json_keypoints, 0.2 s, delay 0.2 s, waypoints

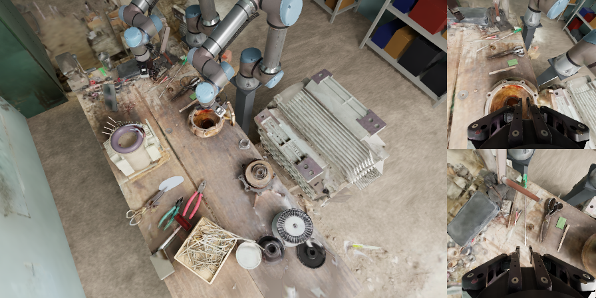R 483 -28 172, -10 -5 -99, -39 92 0, 23. L 380 335 172, -29 -29 -91, -90 40 16, 12. Camera 883 993 1314, -31 -33 -89, -74 67 1
{"right": {"points": [495.6, -22.7, 291.4, 491.6, -47.9, 172.2, 474.9, -8.5, 172.1]}, "left": {"points": [414.4, 370.4, 280.9, 365.5, 341.8, 174.0, 394.0, 329.1, 169.0]}}

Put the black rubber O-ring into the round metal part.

{"right": {"points": [495.0, -15.7, 256.4, 491.2, -41.0, 137.2, 474.5, -1.2, 137.1]}, "left": {"points": [414.0, 371.1, 280.7, 365.2, 341.6, 174.0, 393.8, 329.3, 168.9]}}
